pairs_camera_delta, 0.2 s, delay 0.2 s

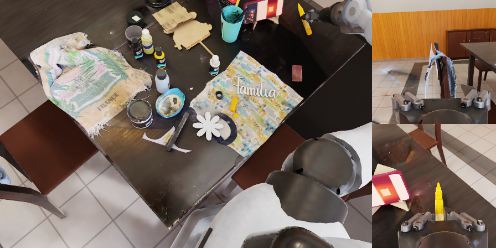R 433 -390 1058, -19 -29 94, 98 -9 17, 16. L -510 318 623, -65 -57 50, 74 -62 26, 90. Camera 876, 0 -37 -93

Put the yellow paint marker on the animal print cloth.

R: position x=-31 y=+34 z=-22 rotation rx=+3.1 ry=-3.9 rz=-9.9 grip=-16
